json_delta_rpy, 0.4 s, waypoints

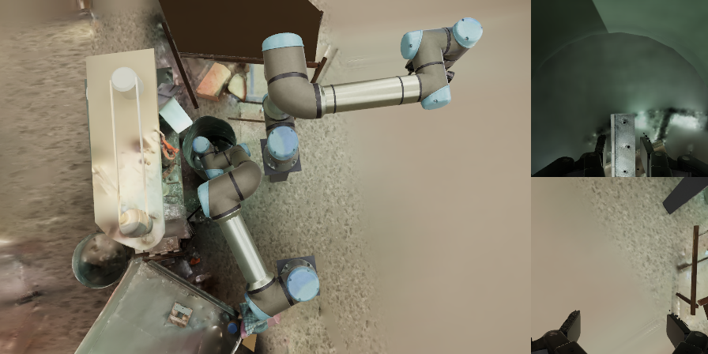R -499 -388 831, 0 0 -100, 82 -58 0, 88. L 332 -383 145, -3 -7 -100, 98 -22 -2, 37. Camera 112 84 2060, -2 -16 -99, -99 13 0

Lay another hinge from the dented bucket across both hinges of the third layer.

{"left": {"position": {"x": 0.1, "y": -1.6, "z": -3.7}, "rotation": {"roll": -0.2, "pitch": -0.1, "yaw": 0.0}}}
